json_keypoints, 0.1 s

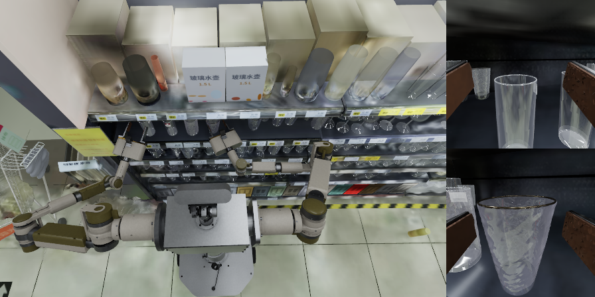R 561 -38 110, 92 38 -1, 38 -92 1, 84. L 528 363 162, 92 -30 25, -31 -95 -1, 84. Camera -161 -48 1230, 46 -2 -89, -4 -100 0
{"right": {"points": [450.0, -84.3, 111.6, 540.8, 9.7, 109.9, 580.7, -85.9, 110.5]}, "left": {"points": [417.2, 399.2, 132.3, 511.6, 313.6, 161.7, 543.8, 412.5, 162.3]}}

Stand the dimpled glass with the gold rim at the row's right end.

{"right": {"points": [425.0, -84.6, 124.4, 521.3, 3.9, 123.3, 555.4, -94.4, 123.2]}, "left": {"points": [418.6, 399.7, 131.5, 513.4, 314.4, 160.4, 545.3, 413.4, 160.8]}}
